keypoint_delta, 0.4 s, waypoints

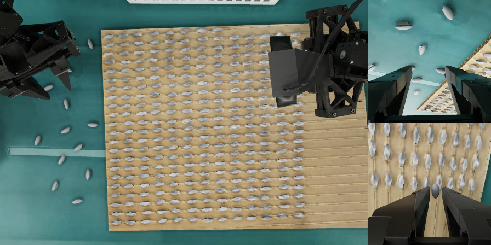R 172 627 127, -24 96 17, -14 -21 97, 7. L -234 632 95, 20 92 -35, 90 -3 43, 30. Camera 686, -3 100 5, 100 3 0

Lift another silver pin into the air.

R527516564489497473494505466 L468524509486502497494499501
